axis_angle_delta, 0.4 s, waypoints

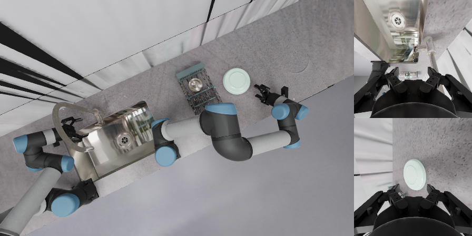R 111 -975 343, 72 20 -66, -64 -17 -75, 81. L 349 51 424, -1 -71 -70, 100 -1 0, 85. Camera 83 -416 1422, 8 -3 -100, -43 -90 -1

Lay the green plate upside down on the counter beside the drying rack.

right position: -0.1 -0.2 0.8; rotation: -0.77 0.63 0.10 0.6; gripper: 8.5
left position: 0.0 0.0 0.0; gripper: 8.5
